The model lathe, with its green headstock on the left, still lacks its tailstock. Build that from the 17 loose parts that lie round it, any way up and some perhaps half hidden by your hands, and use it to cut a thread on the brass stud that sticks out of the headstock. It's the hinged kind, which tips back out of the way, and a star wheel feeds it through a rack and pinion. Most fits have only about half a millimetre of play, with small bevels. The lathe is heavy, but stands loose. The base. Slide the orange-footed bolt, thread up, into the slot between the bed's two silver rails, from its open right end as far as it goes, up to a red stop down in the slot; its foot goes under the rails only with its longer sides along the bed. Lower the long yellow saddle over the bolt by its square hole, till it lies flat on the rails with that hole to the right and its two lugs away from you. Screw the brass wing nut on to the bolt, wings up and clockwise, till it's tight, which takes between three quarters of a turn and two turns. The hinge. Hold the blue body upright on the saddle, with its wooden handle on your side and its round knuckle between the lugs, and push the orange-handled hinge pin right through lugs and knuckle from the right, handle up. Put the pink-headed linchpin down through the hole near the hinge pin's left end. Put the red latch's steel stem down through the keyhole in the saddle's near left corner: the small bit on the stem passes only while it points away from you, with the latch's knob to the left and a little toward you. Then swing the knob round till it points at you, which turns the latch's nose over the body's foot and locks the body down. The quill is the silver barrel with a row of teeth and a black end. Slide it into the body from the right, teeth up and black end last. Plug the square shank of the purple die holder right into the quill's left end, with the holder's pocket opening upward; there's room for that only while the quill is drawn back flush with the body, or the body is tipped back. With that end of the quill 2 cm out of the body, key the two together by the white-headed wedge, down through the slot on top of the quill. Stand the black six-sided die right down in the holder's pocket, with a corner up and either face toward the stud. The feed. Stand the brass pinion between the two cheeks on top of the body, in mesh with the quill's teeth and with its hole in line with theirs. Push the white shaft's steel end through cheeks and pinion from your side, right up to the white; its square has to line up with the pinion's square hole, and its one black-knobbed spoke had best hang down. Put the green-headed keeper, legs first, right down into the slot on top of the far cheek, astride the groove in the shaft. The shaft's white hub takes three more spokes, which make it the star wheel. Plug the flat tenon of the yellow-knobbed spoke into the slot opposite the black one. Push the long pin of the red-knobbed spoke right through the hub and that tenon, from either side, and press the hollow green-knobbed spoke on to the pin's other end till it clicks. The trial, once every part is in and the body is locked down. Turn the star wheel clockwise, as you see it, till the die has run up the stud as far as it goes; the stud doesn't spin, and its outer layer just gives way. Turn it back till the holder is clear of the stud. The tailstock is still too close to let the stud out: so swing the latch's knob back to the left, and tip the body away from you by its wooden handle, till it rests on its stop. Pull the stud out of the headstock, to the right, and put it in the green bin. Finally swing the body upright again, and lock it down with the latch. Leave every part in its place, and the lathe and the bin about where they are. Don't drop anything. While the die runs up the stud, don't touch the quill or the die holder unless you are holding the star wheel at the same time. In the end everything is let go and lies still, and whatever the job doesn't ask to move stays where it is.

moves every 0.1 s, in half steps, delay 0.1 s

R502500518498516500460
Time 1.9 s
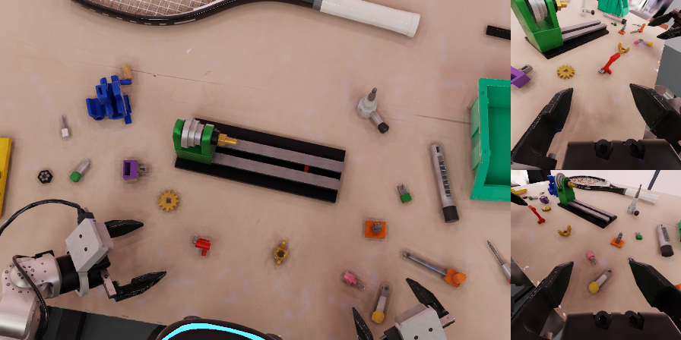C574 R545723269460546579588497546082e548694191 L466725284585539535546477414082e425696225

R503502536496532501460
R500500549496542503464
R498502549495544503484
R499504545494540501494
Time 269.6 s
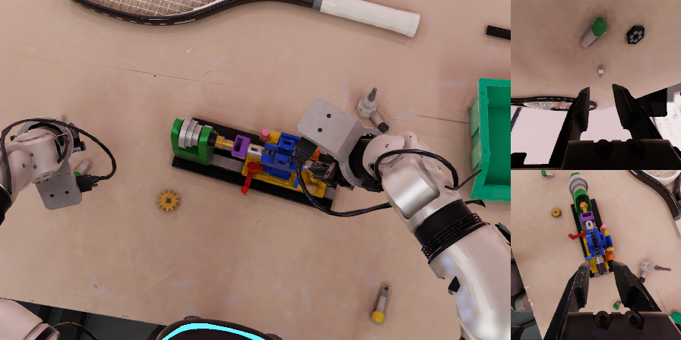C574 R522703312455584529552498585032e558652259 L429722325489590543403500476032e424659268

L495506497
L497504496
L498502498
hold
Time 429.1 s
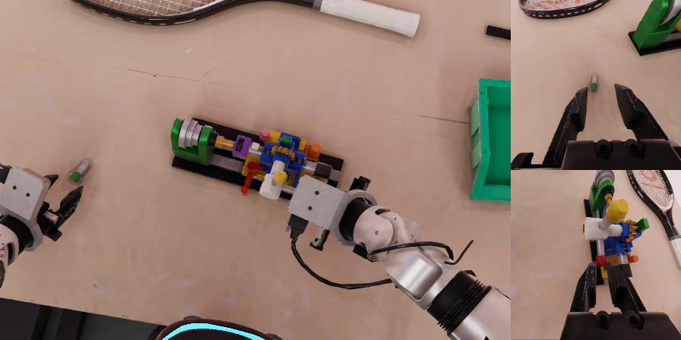C574 R518714301447571546540473587014e568669247 L434723308537555575590500456038e415660251

L478514490494492501500
L482514489494494501500
L485512489495496503500
L485512489495498503500
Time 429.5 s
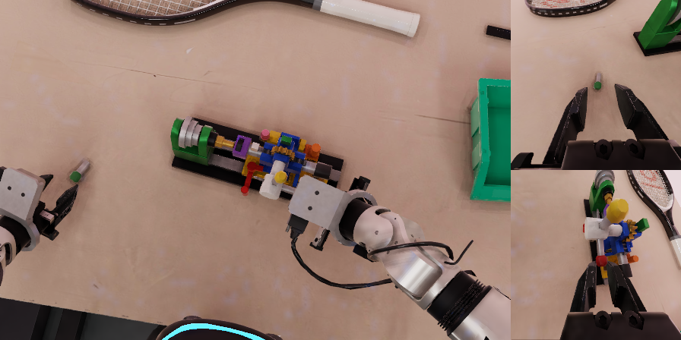C574 R518714301447571546540473587014e568669247 L433723309536555576591499458038e415660251

L487512488495498503500
L487512488495498503500
L492508489
L495504493
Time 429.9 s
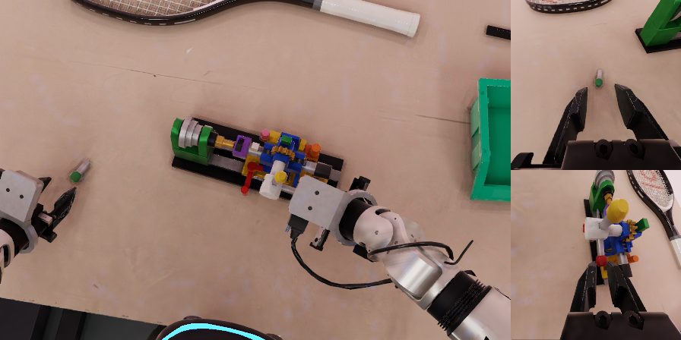C574 R518714301447571546540473587014e568669247 L432724308535556575591499458038e415661250

L497502496
hold
hold
L496500499498514500500
L492500500495528503500
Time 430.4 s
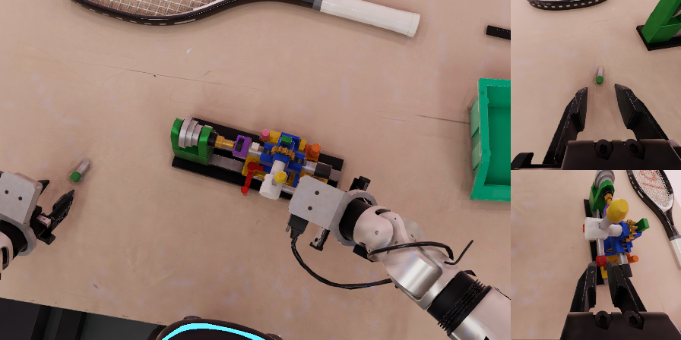C574 R518714301447571546540473587014e568669247 L432725307536557574590499457038e415661250

L492510510495528505500
L501518516497522505500
L510526518499512504500
L508526521499506504500
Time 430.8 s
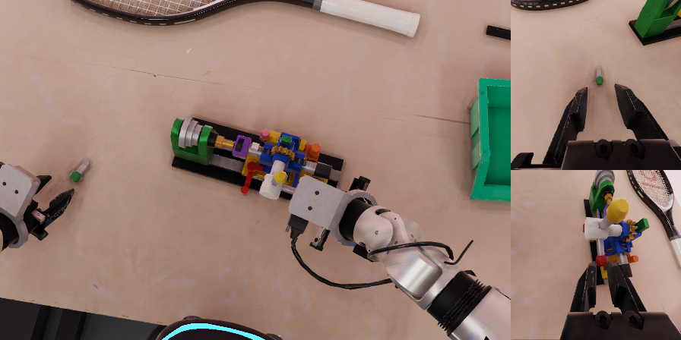C574 R518714301447571546540473587014e568669247 L431726309545558568584498446038e415664251

L508524519
L503514514
L502510510
L504508511
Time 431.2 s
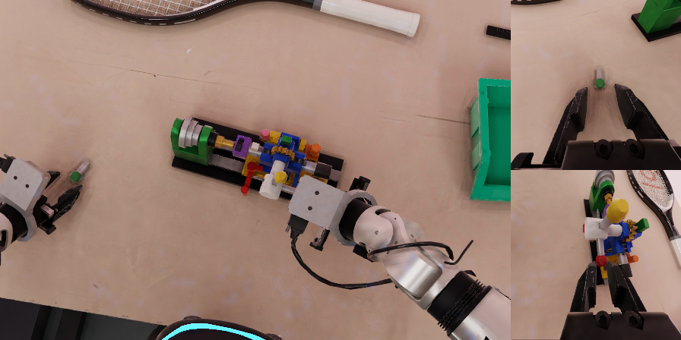C574 R518714301447571546540473587014e568669247 L433730311545559567584498445038e415669252

L507510515
L504506511
L502508512
L505508513
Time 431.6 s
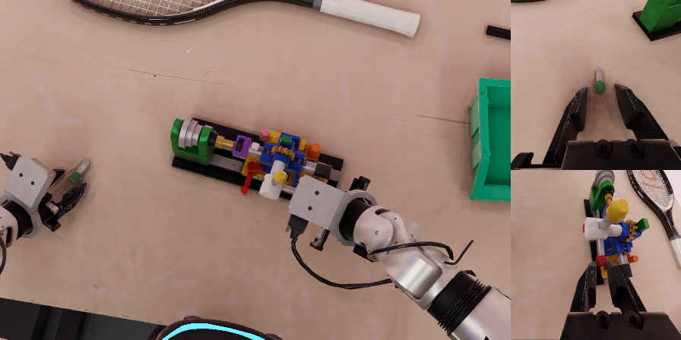C574 R518714301447571546540473587014e568669247 L434732312546559566583498445038e416671253

L505508513
L502504508
L501502504
L503500504500500502462
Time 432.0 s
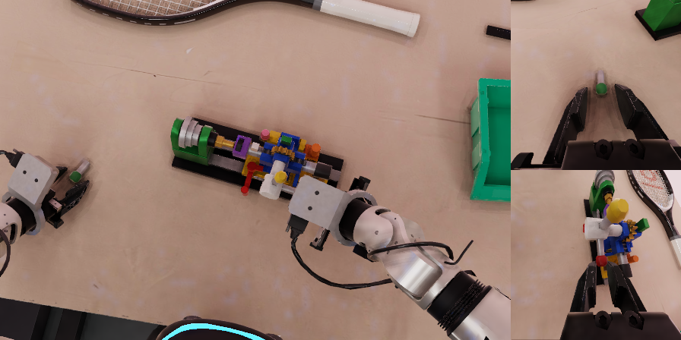C574 R518714301447571546540473587014e568669247 L434733314545559566583498445038e416673253

L503498504500500502462
L503498504500502502475
L503498504502502502486
L501498504502502502487
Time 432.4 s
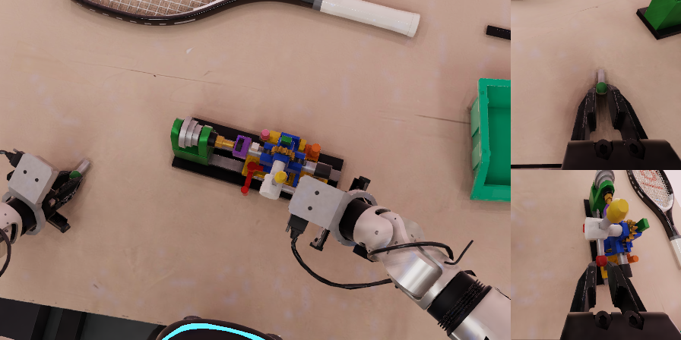C574 R518714301447571546540473587014e568669247 L434733314545560567584499445014e416673253

L501498504502500500487
hold
hold
hold
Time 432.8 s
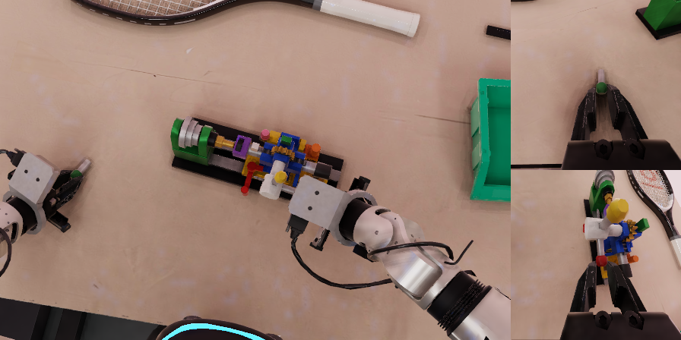C574 R518714301447571546540473587014e568669247 L434733314545560567583499445014e416672253

hold
L500486498
L499474496
L499452494
L499440496
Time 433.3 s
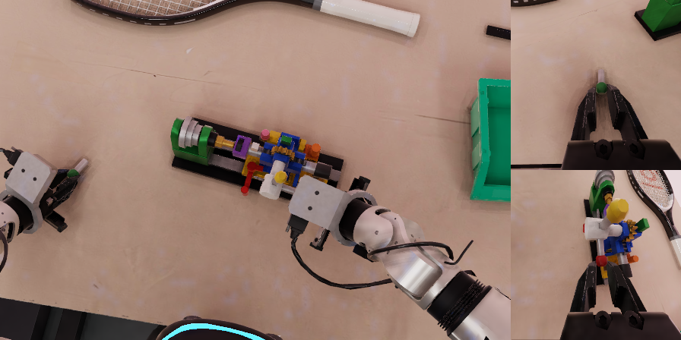C574 R518714301447571546540473587014e568669247 L434730314545560566583501444014e416669253

L525448495504514501490
L554466495509528502490
L570478494513540505490
L570478492514544509490
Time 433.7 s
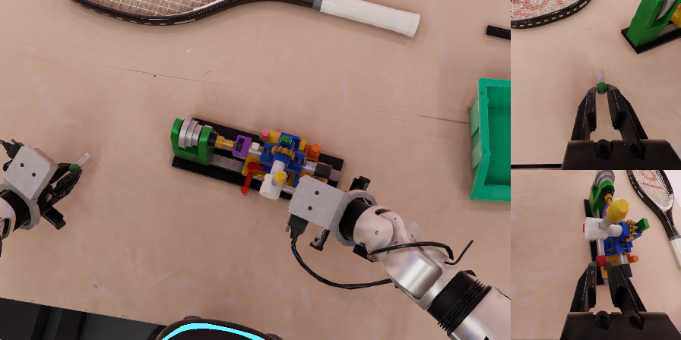C574 R518714301447571546540473587014e568669247 L438723313550558564578504437014e416664253

L570480492515544511490
L572480492515544511490
L569482490515544511490
L567484491515544511490
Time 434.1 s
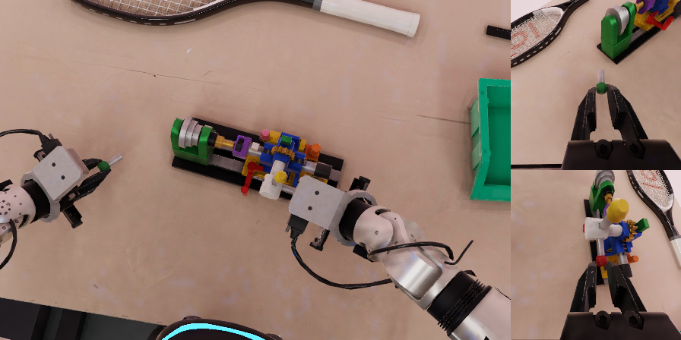C574 R518714301447571546540473587014e568669247 L450718313562556555558515420014e416664254

L567484491515544511490
L567484491515544511490
L567482491515544511490
L567482491516544511490
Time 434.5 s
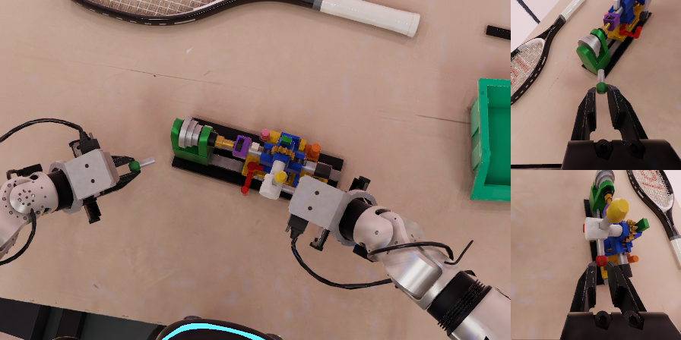C574 R518714301447571546540473587014e568669247 L463715312573555541531527409014e417666257

L567482491516542511490
L565484491516542511490
L566482493515544511490
L566482493515544513490
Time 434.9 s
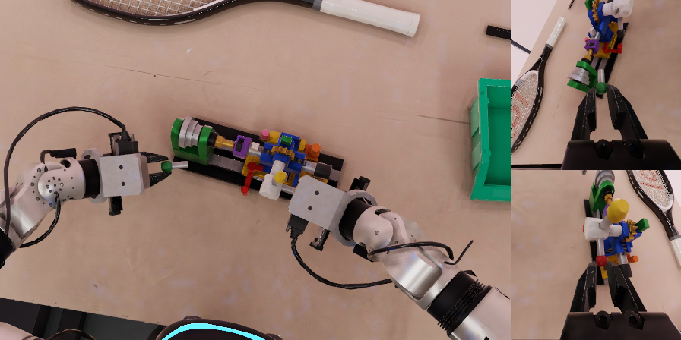C574 R518714301447571546540473587014e568669247 L475711310579555526505537407014e419670261

L562482494515542513490
L556488493515538511490
L538494494510526508490
L532494496507522507490
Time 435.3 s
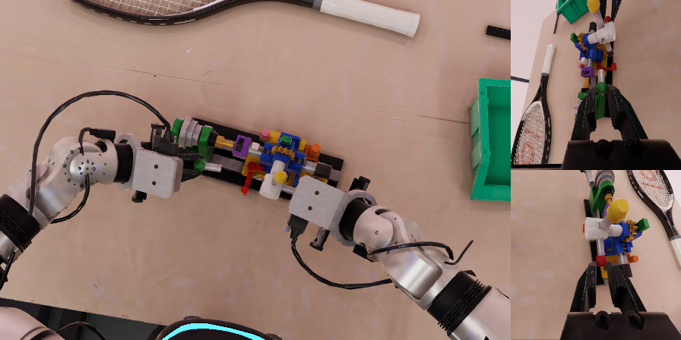C574 R518714301447571546540473587014e568669247 L485709310580558513482545412014e423673267

L530490496507520507490
L534488495507522505490
L526492497507518505490e517514515
L522494498507514503490
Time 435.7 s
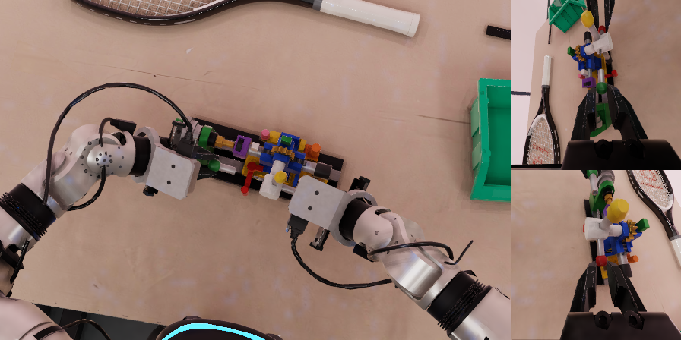C574 R518714301447571546540473587014e568669247 L490708309579561506470546417014e426674270

L520492500506508501490
L516494499
L520494496
L523494493
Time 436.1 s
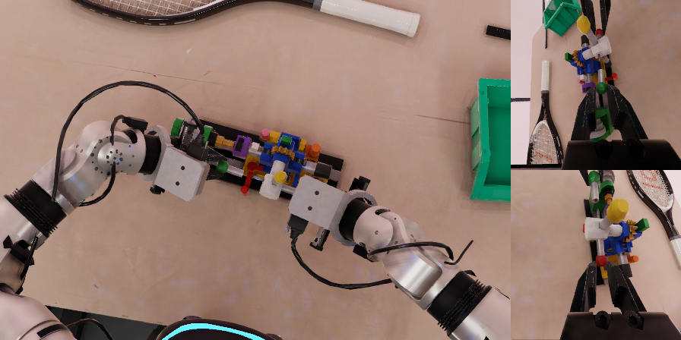C574 R518714301447571546540473587014e568669247 L491708309578562505467547418014e428676271

L519494494
L511494496
L508494498
L508494498
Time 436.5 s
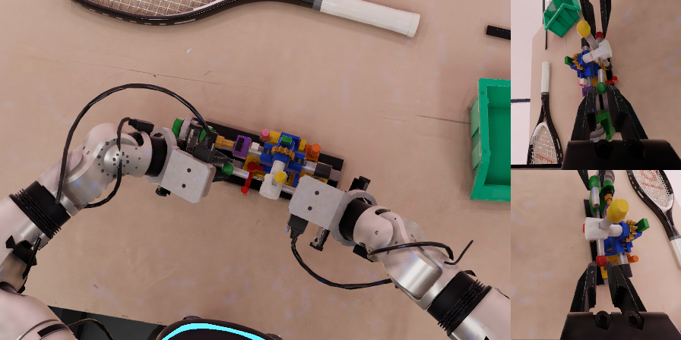C574 R518714301447571546540473587014e568669247 L493708309578562505467548418014e428676272

L508494498
L508492498
L506494499
L504496499
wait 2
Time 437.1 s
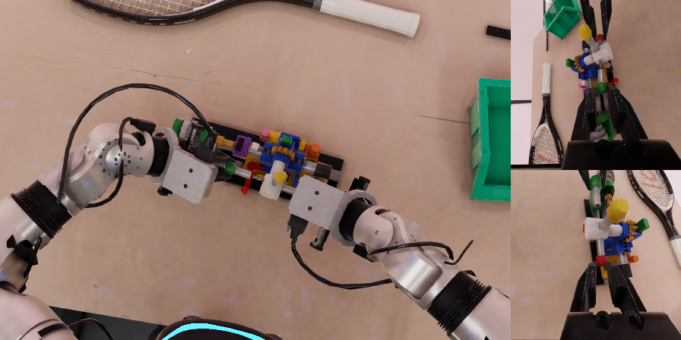C574 R518714301447571546540473587014e568669247 L494708308579561505467548419014e429676272

hold
L502500500
L504500499
L506500499
L505500497
L505502497
L504504497
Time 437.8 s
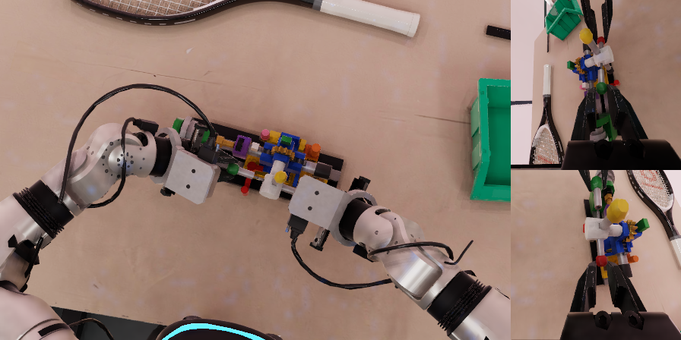C574 R518714301447571546540473587014e568669247 L495707308579561505467549419014e429676272

L504504499
L506502499
L508502498
L509502496
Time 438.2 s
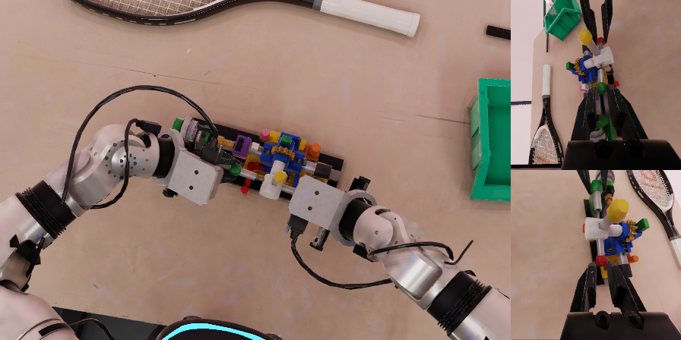C574 R518714301447571546540473587014e568669247 L496708308579562505467548419014e429677273

L507502496
L504500499
hold
hold
